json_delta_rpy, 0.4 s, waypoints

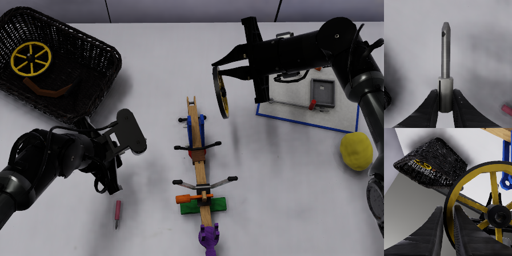R 463 -34 209, 13 81 -57, -87 -18 -45, 9. L 341 168 92, 36 -15 -92, -85 -45 -26, 13. Camera 28 14 931, 40 0 -92, 1 -100 0

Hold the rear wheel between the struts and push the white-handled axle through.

{"right": {"position": {"x": -23.1, "y": 37.1, "z": 18.9}, "rotation": {"roll": 12.9, "pitch": 4.1, "yaw": 0.5}, "grip": 0.00}, "left": {"position": {"x": 28.3, "y": -24.9, "z": 25.8}, "rotation": {"roll": 3.2, "pitch": -6.8, "yaw": -13.5}, "grip": 0.00}}
